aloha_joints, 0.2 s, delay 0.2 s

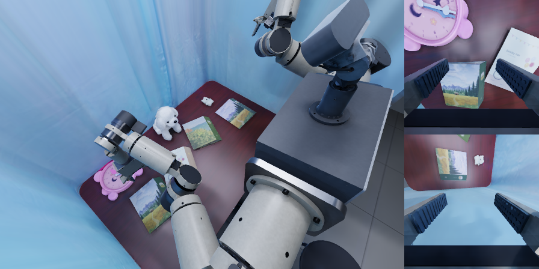R joints -145 -115 -39 -74 96 -132 43, 375 -429 408, 29 -1 -96, 96 -2 29, 76. L joints 8 119 47 56 -133 107 23, 455 309 97, 5 -9 -99, -20 -98 8, 76. Camera 76 353 821, 35 -43 -83, -77 -64 0
[0.135, 2.075, 0.822, 0.975, -2.318, 1.868, 0.403, 1.00, -2.537, -2.011, -0.688, -1.290, 1.679, -2.300, 0.749, 1.00]

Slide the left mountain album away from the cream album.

[0.152, 2.068, 0.828, 0.935, -2.310, 1.835, 0.384, 1.00, -2.566, -2.016, -0.674, -1.270, 1.682, -2.301, 0.735, 1.00]
